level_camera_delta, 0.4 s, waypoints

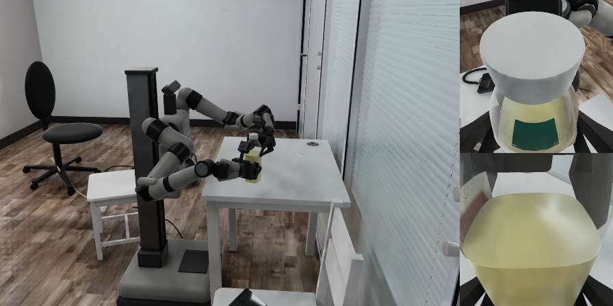R 94 616 1519, 54 23 81, 83 1 -56, 60. L 97 554 1523, -48 47 -74, -84 1 55, 62. Base. Camera 740, 0 34 94, 100 0 0

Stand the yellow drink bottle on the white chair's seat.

R499499501500499500460 L495495497499502499528 B500500500
